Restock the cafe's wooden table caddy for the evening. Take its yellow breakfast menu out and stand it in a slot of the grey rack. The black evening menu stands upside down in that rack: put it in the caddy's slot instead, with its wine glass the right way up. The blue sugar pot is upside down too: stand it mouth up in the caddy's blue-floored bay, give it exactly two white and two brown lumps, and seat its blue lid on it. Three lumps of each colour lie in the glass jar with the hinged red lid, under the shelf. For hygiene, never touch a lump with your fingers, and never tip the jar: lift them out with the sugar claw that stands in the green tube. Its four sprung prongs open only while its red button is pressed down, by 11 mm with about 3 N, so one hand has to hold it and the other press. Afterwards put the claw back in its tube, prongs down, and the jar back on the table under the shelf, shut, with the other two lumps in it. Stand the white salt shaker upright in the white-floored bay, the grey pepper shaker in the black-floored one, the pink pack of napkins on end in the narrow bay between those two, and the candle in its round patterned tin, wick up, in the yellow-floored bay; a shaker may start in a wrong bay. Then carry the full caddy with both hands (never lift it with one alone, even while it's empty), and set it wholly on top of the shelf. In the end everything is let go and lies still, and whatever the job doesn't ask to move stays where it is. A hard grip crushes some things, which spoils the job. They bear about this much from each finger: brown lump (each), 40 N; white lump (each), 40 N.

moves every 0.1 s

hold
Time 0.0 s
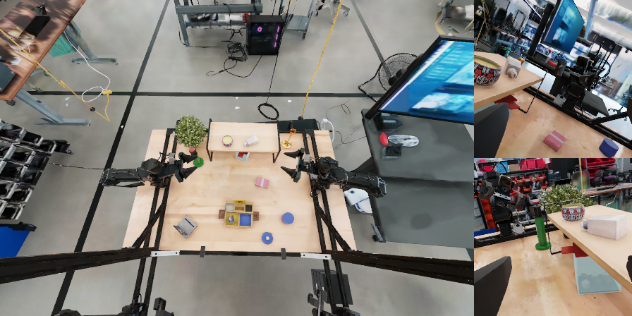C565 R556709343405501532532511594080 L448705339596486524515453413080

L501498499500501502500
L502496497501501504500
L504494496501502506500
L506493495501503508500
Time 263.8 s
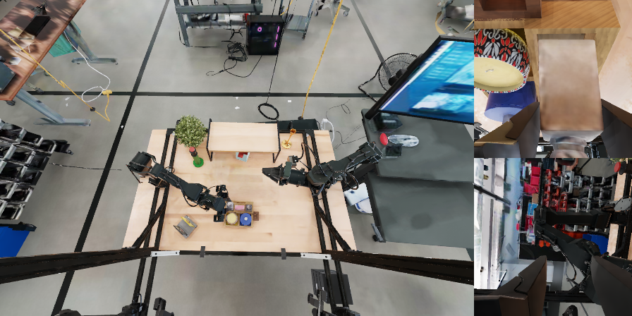C565 R523665311404510527513599510030 L490742292562578498503499600035

L500506500
L500505500
L500505500
L500505499
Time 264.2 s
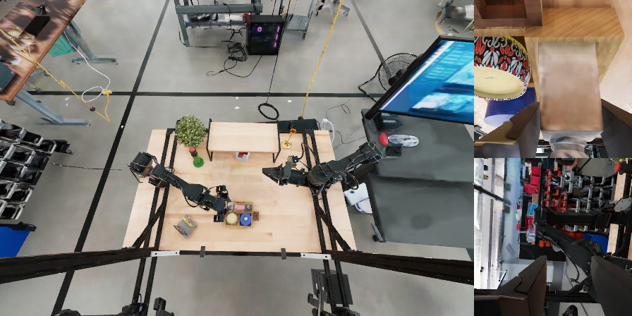C565 R523665311404510527513599510030 L490744291562578498504499600035

L500505500
L500505501
L500505500
L500505500
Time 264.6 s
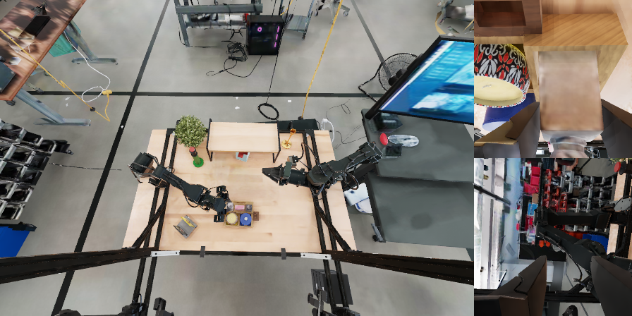C565 R523665311404510527513599510030 L490746291562578498504500600035

L500505500
L500504501
L500504500
L500505500
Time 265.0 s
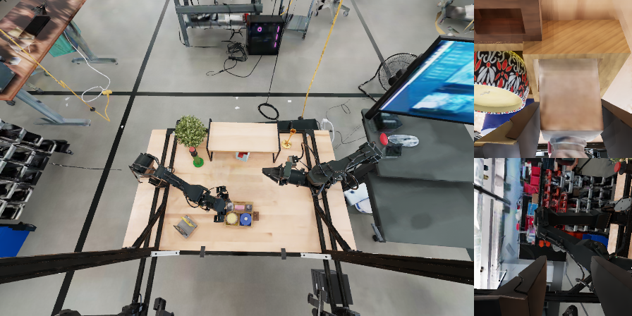C565 R523665311404510527513599510030 L490748291562578498504500600035

L500506500
L500505501
L500503500
L499502500
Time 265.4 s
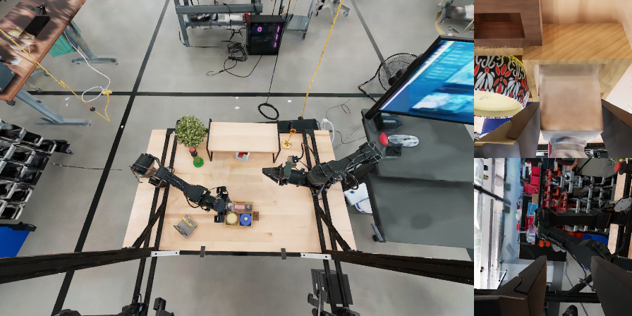C565 R523665311404510527513599510030 L490748291563578498504500600035

hold
L500502501
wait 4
L499501500500500501514
L500501500500499501513
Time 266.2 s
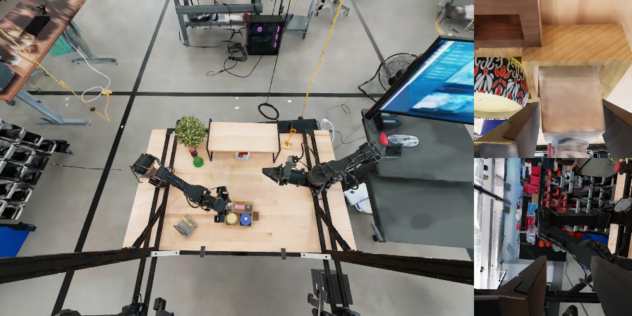C565 R523665311404510527513599510030 L490749292562579498503499600041

L500501500500500501510
L501497500
L500498499
hold
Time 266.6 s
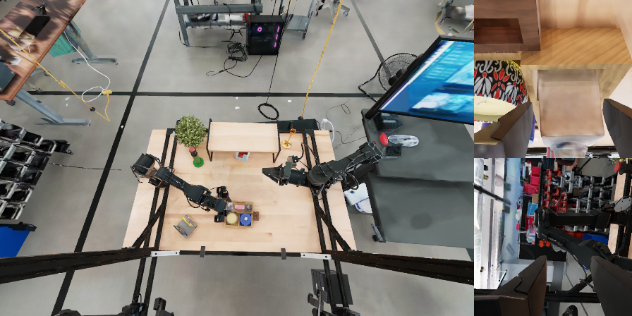C565 R523665311404510527513599510030 L490749292561579498503500600046

hold
L498494500
L497489500
L496487501
L495487500
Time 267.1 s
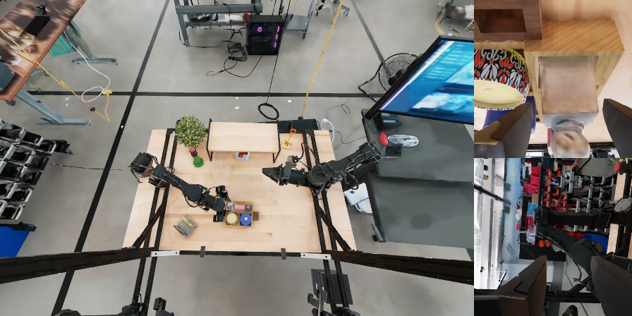C565 R523665311404510527513599510030 L489745292561579498504500600046

L495487500
L495486500
L495487501
L495487501
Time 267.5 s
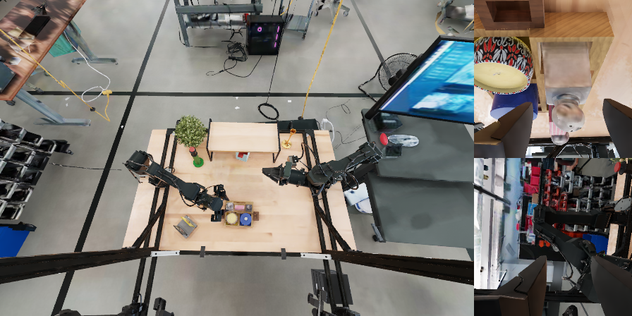C565 R523665311404510527513599510030 L487740291561579498504500600046

L496486501500499500481
L495486500500499500481
L495487500501500500487
L495487501
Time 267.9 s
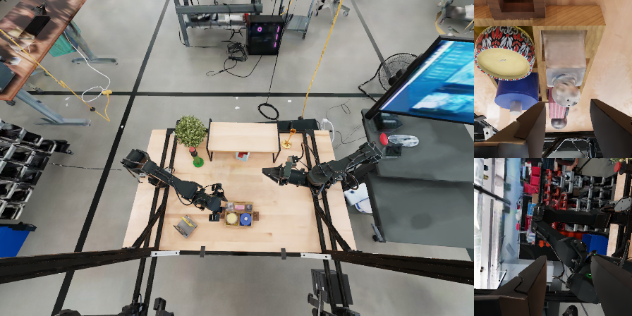C565 R523665311404510527513599510030 L485735292561579499503499600029

L495487500
L495486501
L495486501
L495486501
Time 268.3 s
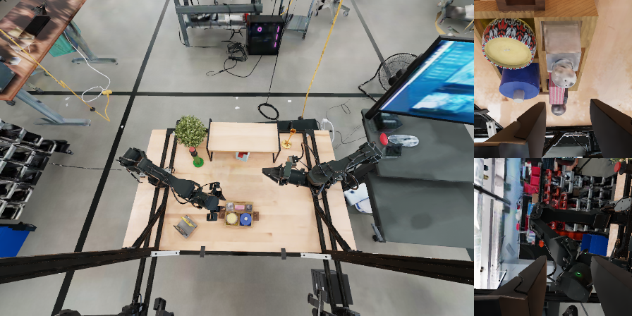C565 R523665311404510527513599510030 L483729292561579499503499600028

L498492500
L499497500
hold
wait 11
L495501493500502501500
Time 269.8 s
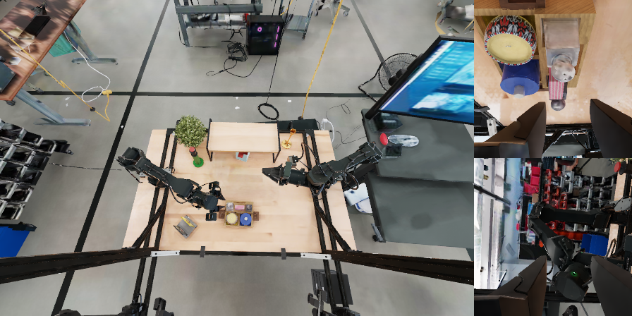C565 R523665311404510527513599510030 L482728291561579499504499600028

L481503476500508505500
L460507458501516511500
L440508446503522516500
L424507444505526519500
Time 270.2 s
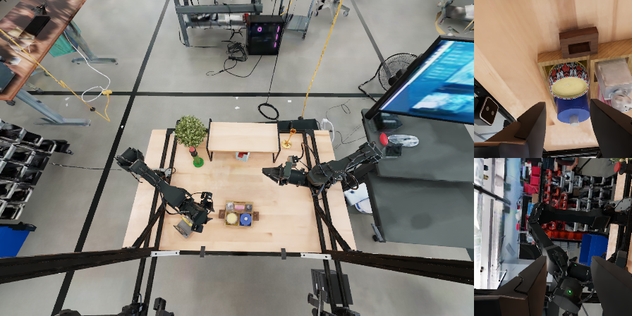C565 R523665311404510527513599510030 L469730278550586490522498598028

L414503451506527520500
L412502464507526519500
L420499478508522516500
L436498490508518513500
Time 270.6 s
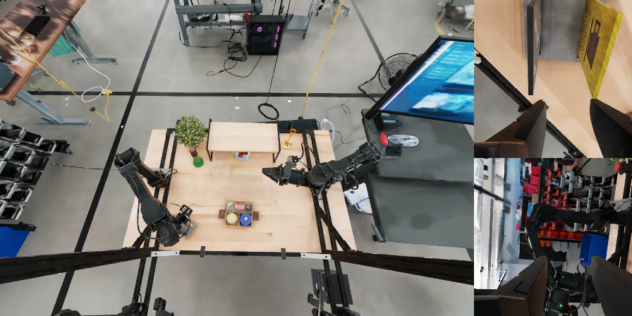C565 R523665311404510527513599510030 L432730262519597488557499582028

L461497496505511508500
L484499499502504503500
L497499499
hold
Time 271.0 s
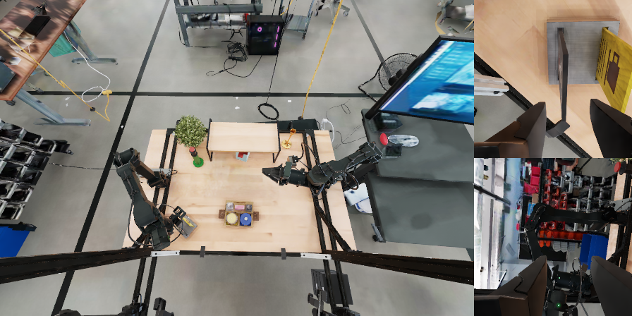C565 R523665311404510527513599510030 L425729262514599490562499578028

hold
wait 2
L501505500
L501510499
L501513499
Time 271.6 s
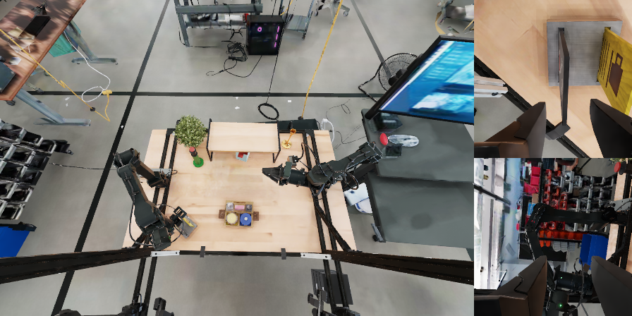C565 R523665311404510527513599510030 L426731262514598490562499578028

L501513498500500499500
L501513498
L501513499
L501512499
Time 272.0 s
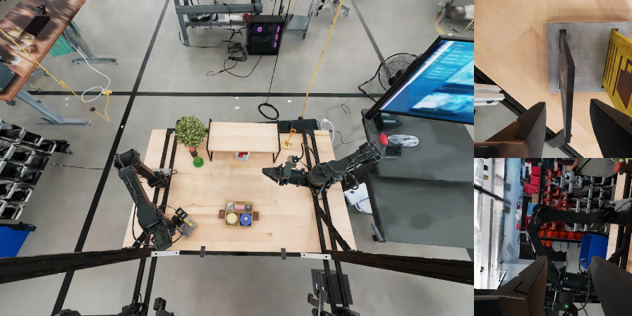C565 R523665311404510527513599510030 L426736261515598490562499578028

L501512499
L501510499
L501509500
L501505499499500500472
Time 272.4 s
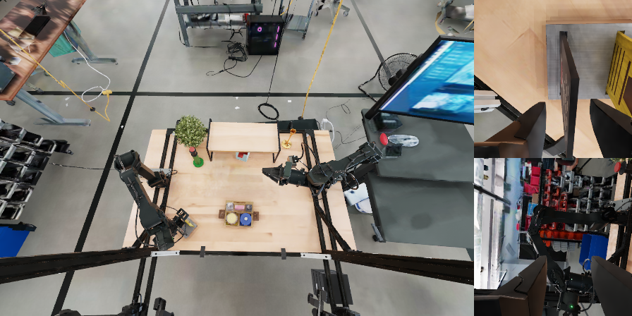C565 R523665311404510527513599510030 L426740261515598490562499578028

L500503500500500500472
L500501500500500500483
hold
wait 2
L500495501
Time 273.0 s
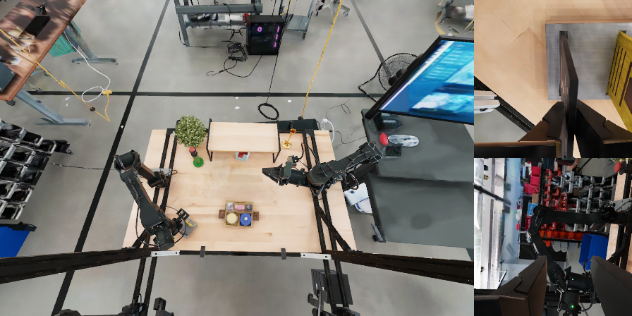C565 R523665311404510527513599510030 L426740261515598489562499579004

L499490500
L500486500
L500485500
L500485500
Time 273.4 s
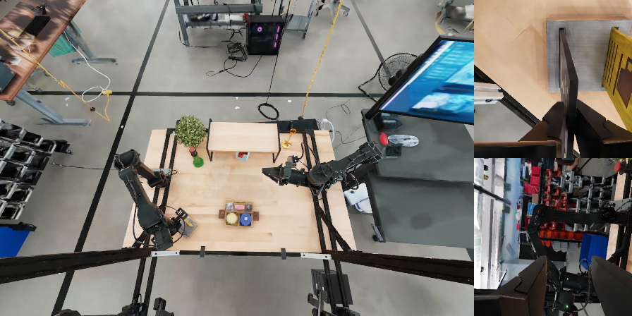C565 R523665311404510527513599510030 L426736261515598489562499578004

L500486500
L500486500
L500486500
L500491499
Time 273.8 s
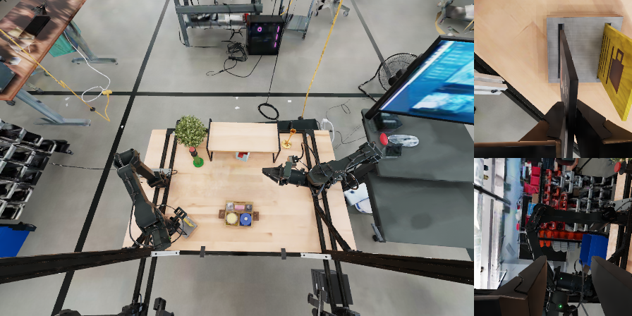C565 R523665311404510527513599510030 L426731261515598490562499578004

L500497500
hold
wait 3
L503499499499499499497
L511498497497495497497
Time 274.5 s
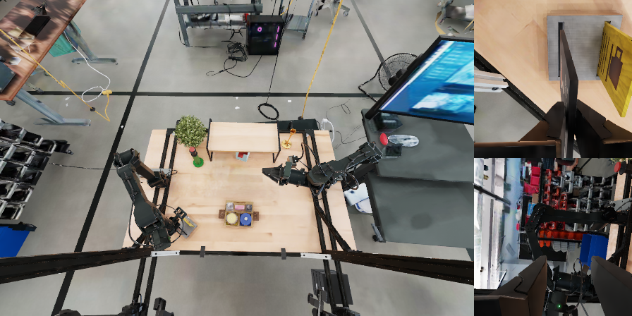C565 R523665311404510527513599510030 L427730261516598489561499579004

L521497494494488494497
L532494493491482491497
L542491493488476489497
L550488494484472487497
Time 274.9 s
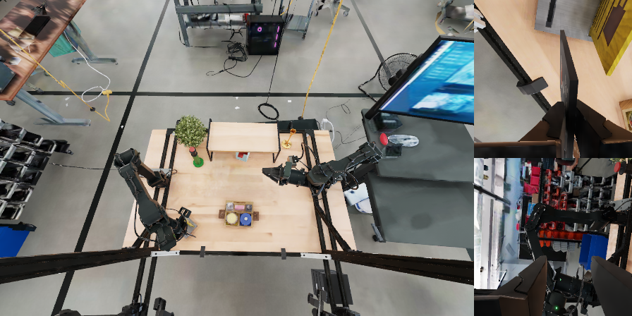C565 R523665311404510527513599510030 L441727258533593482538505592004

L557483497481468485497
L561477503478465484497
L564471509475462483497
L564467516471461482497
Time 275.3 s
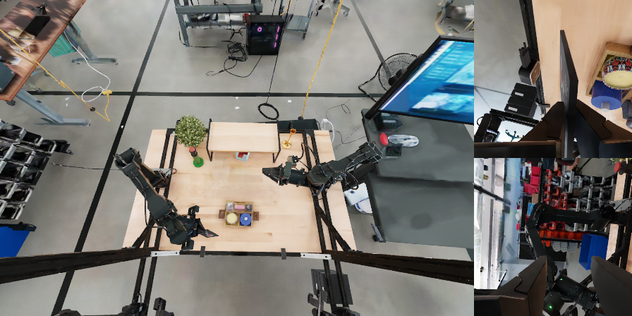C565 R523665311404510527513599510030 L465718259563575479495531595004

L562462524469461481497
L558459532467461480497
L552457539466463479497
L545457544465465479497
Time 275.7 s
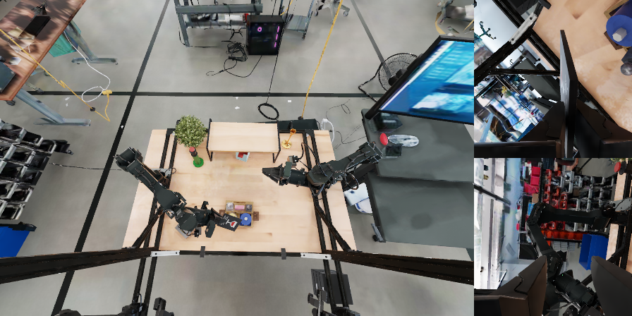C565 R523665311404510527513599510030 L485704270587549491468568566004

L537458548465467479497
L528461549466470479497
L520465548469474479497
L514470545472478480497
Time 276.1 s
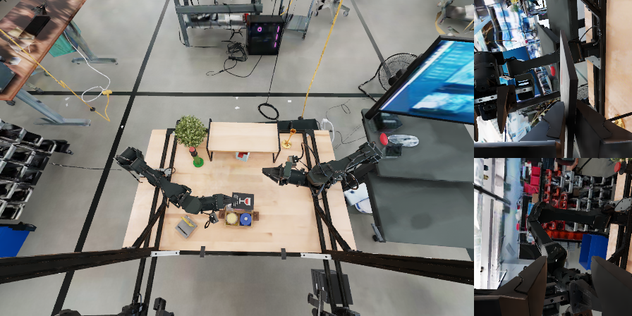C565 R523665311404510527513599510030 L498689289597522514476596513004

L508475540476482482497
L504480533481486485497
L502486524486490489497
L501492514492494493497
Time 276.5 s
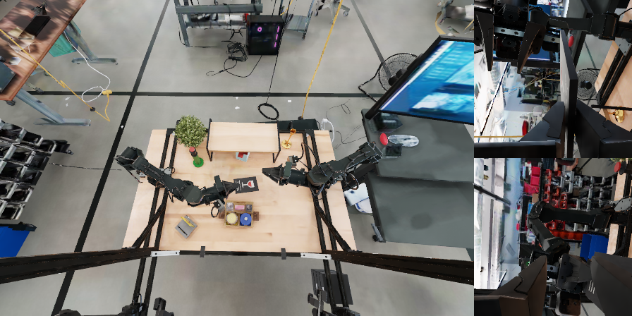C565 R523665311404510527513599510030 L501680302595507531498599483004

L500497506497497497497
hold
hold
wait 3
R500505499497499501500
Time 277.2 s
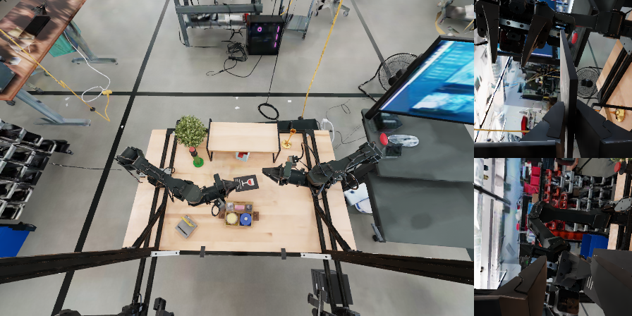C565 R523665311404510527513599510030 L501679303594505533502598480004

R500516497491498503500
R501529495484497506500
R503538494480495508500
R505535495481495507500
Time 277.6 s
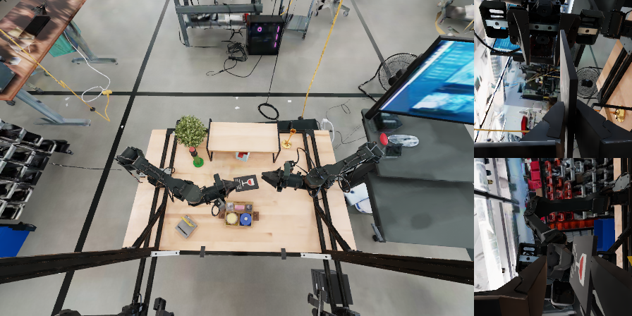C565 R523675310403507521506599492030 L501679303594505533502598480004

R505524497488497504500
R503510499495499502500
R501502500
hold
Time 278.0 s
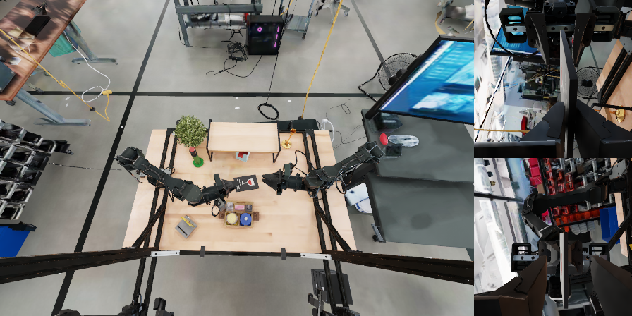C565 R525681309402506518502598481030 L501679303594505533502598480004

hold
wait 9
R495500500
R490501501
R485501501
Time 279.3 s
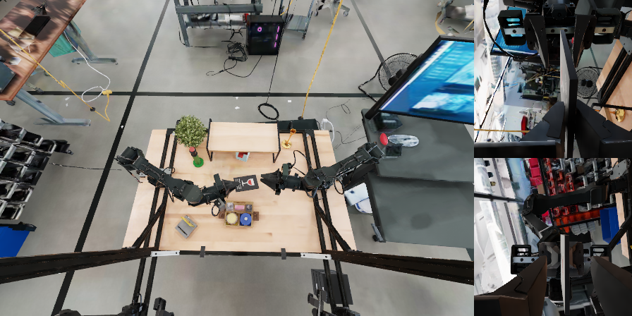C565 R523681309402505518502598481030 L501679303594505533501598480004

R484501502
R486500502499501500500
R493500501
R494500500
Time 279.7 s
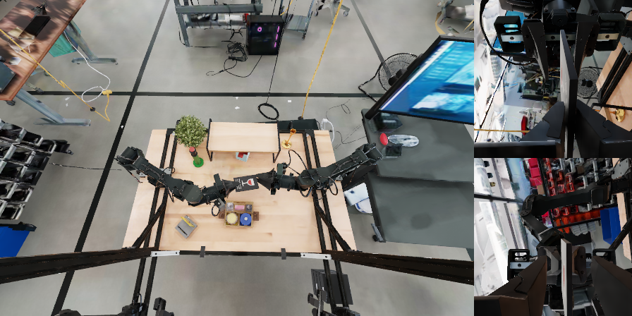C565 R518681310402506519502598480030 L501679303594505533501598480004

R494500501
R493500501
R494500500
R495500500
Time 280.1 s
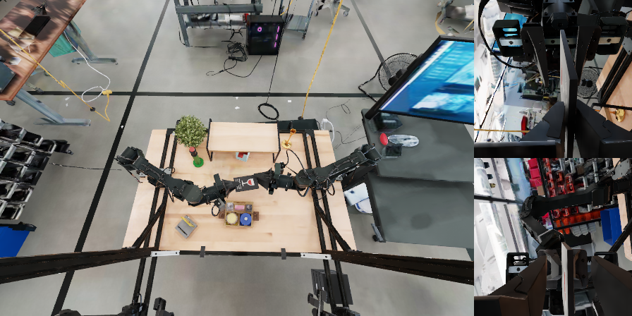C565 R515681310402506519502598480030 L501679303594505533501598480004

R496500501
R496501501
R495501501
R497500500500500500471
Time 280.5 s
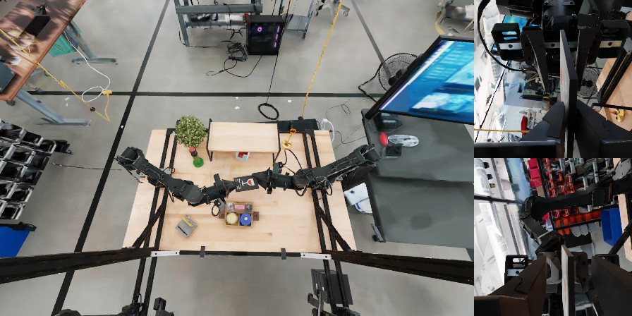C565 R514682310402506519502598480030 L501679303594505533501598480004

R499500500500500500471
R499500500500500500483
hold
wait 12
L500500500500500500517
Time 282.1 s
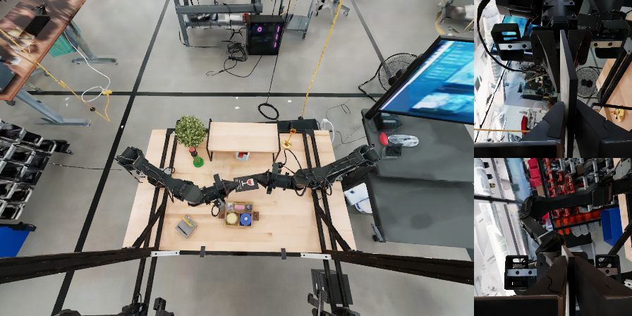C565 R514681310402506519502598480004 L500679303594505533501598480005

L500500500500500500517
L500500500500500500513
hold
hold
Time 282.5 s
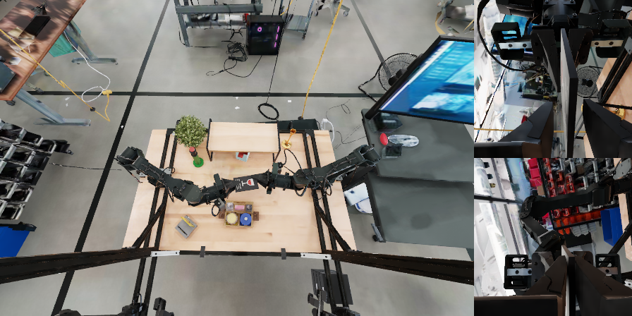C565 R513681310402506519502598480004 L501679304594505534502598480018

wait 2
L496500499
L493500498
L492500497
L493501498
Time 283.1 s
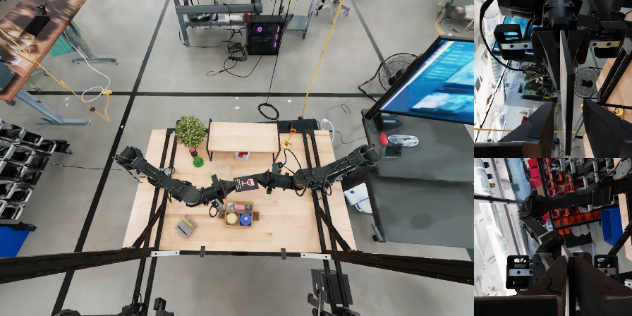C565 R513681310402506519502598480004 L498679302594505533502598480018

L493500498
L494500498
L494500498
L496500499
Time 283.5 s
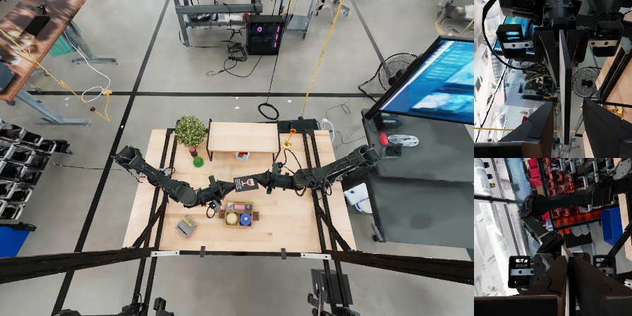C565 R513681310402506519502598480004 L496679302594505533502598480018

L497500499500500500540
L496501499500500501540
L495501499500500501540
L495500498500500500530
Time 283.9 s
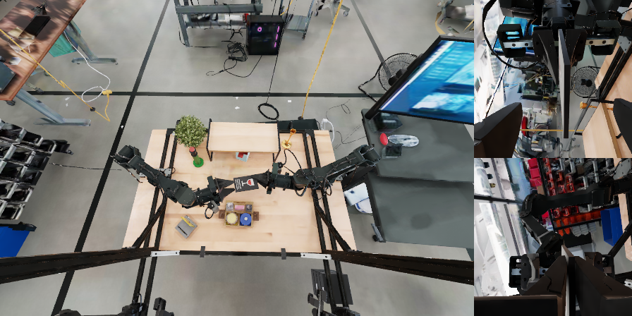C565 R513681310402506519502598480004 L494679301594506533501598481066

L495500498500500500518
L496500499499500500507
L496500499
L496500499
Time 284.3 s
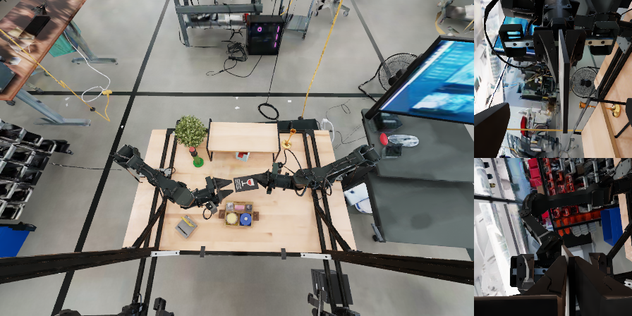C565 R513681310402506519502598480004 L493679301594506533501598480078

L495501499
L495500498
L496501499
L498500500
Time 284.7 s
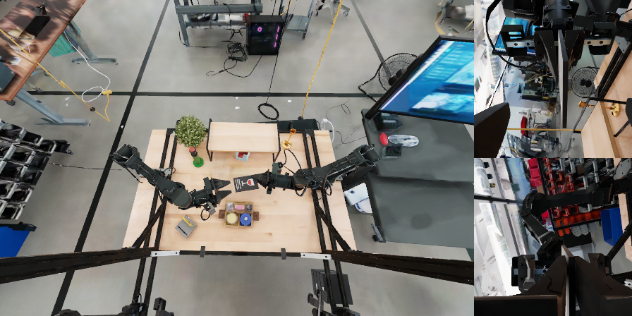C565 R513681310402506519502598480004 L491679300594506533501598480078

hold
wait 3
L495503505501499502500
L484511520505498506500
L470523537508496512500
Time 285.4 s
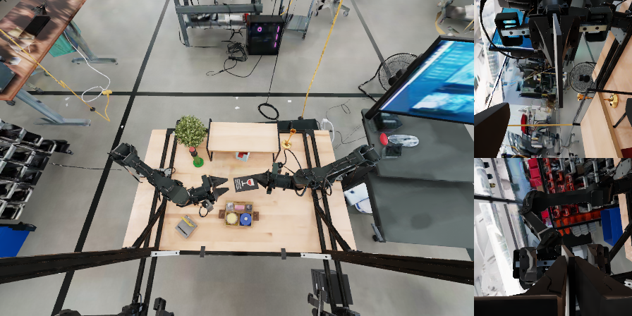C565 R513681310402506519502598480004 L487681305593509535496599484078

L462530545510494515500
L463531541509495515500
L474523528506497510500
L488510512503499504500
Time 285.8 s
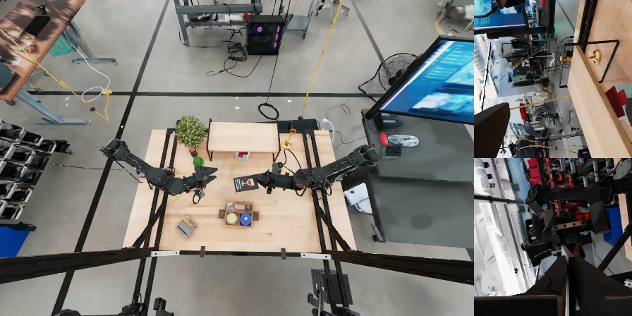C565 R513681310402506519502598480004 L475691319588520543481598493078

L497503503
hold
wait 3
R499502500501500499498
R497502499505499497498
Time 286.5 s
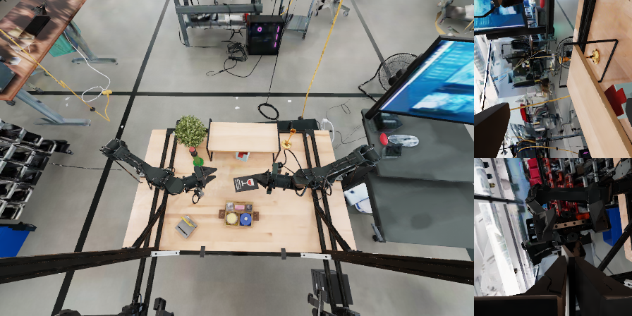C565 R513682310402506519502598480004 L474691319588520542480598494078

R492504496509498494498
R488506493513497491498
R485509492516496489498
R483511491520494487498
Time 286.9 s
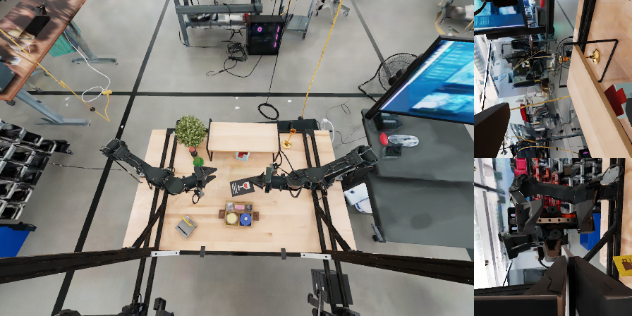C565 R509684308402514516514599496004 L474691320588520542480598494078

R481515490523493484498
R481517490525492482498
R481519490526490481498
R482520490526487481498
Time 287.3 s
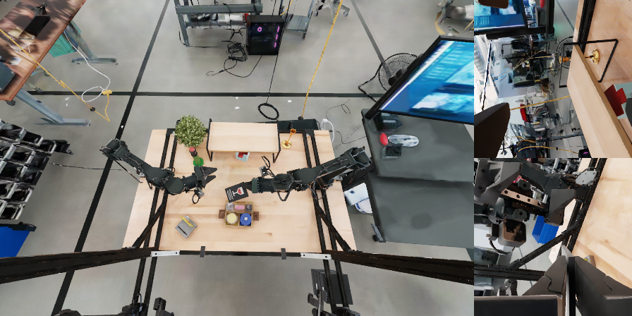C565 R501692304407535512537586536004 L474691320588520542480598494078

R483522490527485480498
R486524491526484480498
R488525492526483480498
R491525493524481480498
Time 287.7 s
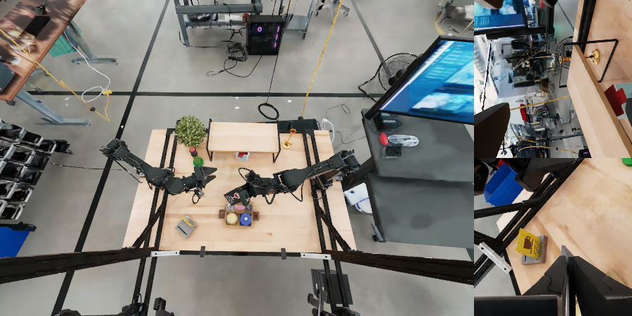C565 R497700301416554508545559567004 L474691320588520542480598494078

R493525494523481480498
R496523494521480481498
R499523495518480482498
R500520497515481483498
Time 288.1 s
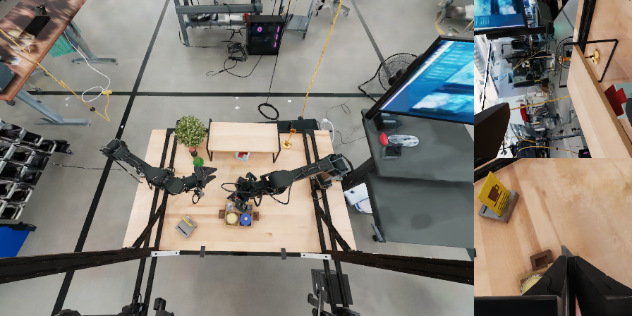C565 R495709299432573505533524591004 L474691320588520542480598494078

R501519497513482484498
R502516498512484486498
R503513498509486489498
R503511499507488491498
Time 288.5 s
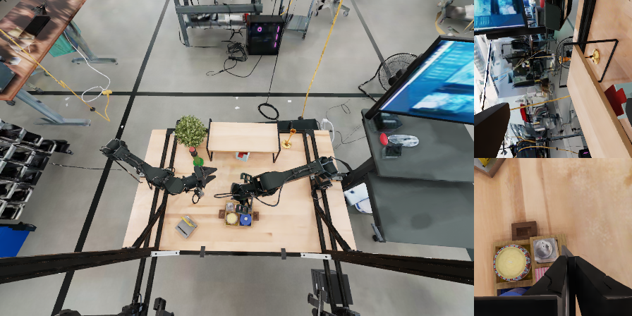C565 R496716298448585504513503599004 L474691320588520542480598494078

R503508499505491493498
R502504499503495496498
R501502501
hold
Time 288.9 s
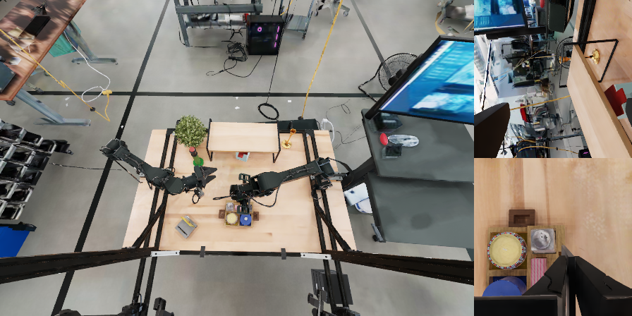C565 R496718298452587504506499600004 L474691320588520542480598494078

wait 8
R500506500
R499512499
R499521499
R499525500
